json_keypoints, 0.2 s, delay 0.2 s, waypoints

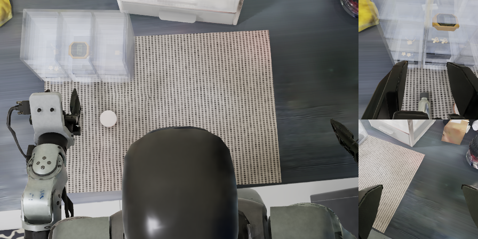R 174 -273 242, 74 35 -58, 40 -91 -4, 82. L 259 211 109, 87 -4 -49, -5 -100 0, 42. Camera 30 13 1043, 18 -1 -98, -6 -100 0
{"right": {"points": [85.3, -314.9, 311.3, 153.3, -226.3, 244.0, 194.4, -319.3, 240.1]}, "left": {"points": [155.0, 216.6, 168.0, 257.7, 180.6, 108.9, 260.7, 242.2, 108.7]}}

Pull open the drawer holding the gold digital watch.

{"right": {"points": [85.3, -314.9, 311.4, 153.3, -226.5, 244.0, 194.4, -319.6, 240.2]}, "left": {"points": [150.6, 203.9, 171.0, 254.7, 166.4, 115.1, 258.1, 228.7, 114.5]}}
